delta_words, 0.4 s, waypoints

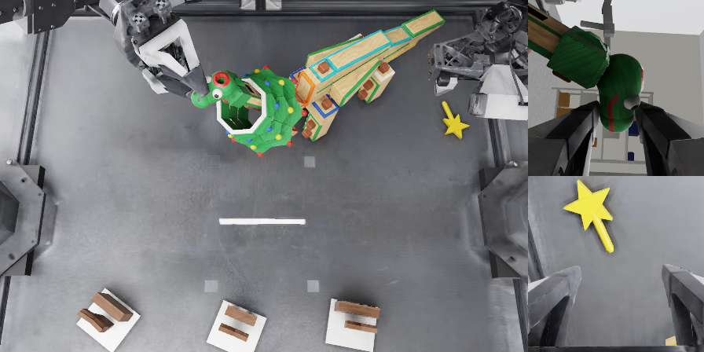R 326 714 360, 0 100 -4, -100 0 4, 56. L -71 501 253, 67 1 -74, 4 -100 3, 25. Camera 806, 0 96 29, 100 0 0

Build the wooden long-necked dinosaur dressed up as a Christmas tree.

R right 22 down 18 near 17 tipnear 1 ccw 20 open 1 L right 71 up 28 away 55 ccw 3 tipright 1 close 25
